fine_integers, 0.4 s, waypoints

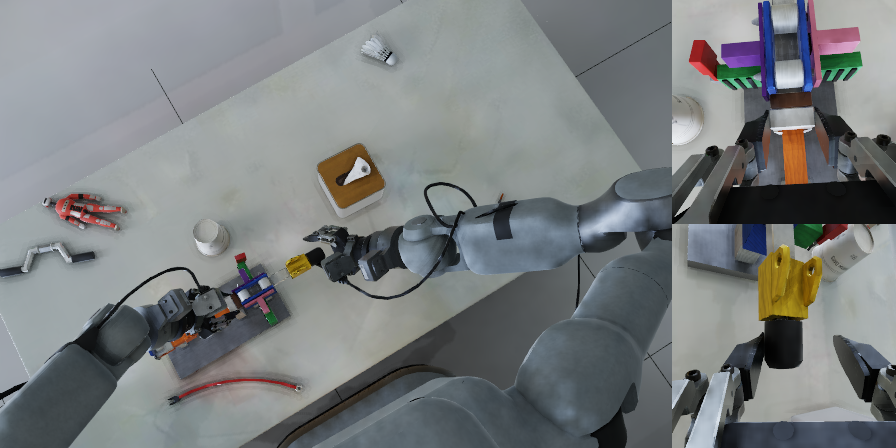R 394 -82 113, 46 51 -73, 85 -1 53, 58. L 374 110 110, 2 -50 -86, -100 -4 0, 34. Camera 143 0 1365, 21 -12 -97, -48 -88 0
39370,-8180,11343,19035,21975,11511,5750,37449,10992,11012,19659,-18888,5342,3387

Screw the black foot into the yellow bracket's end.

38140,-8127,10792,16280,20273,13452,5834,37452,11003,11009,19655,-18887,5342,0
